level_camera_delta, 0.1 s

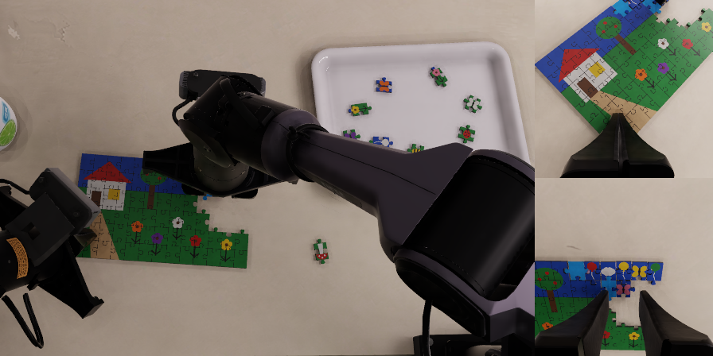R 22 809 223, 1 100 -1, 100 -1 -5, 29. L -129 821 159, 41 85 33, 66 -3 -75, 0. Camera 836, 9 96 28, 100 -9 0

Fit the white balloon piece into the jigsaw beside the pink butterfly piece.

R518470507501524501493 L494505495497500503500
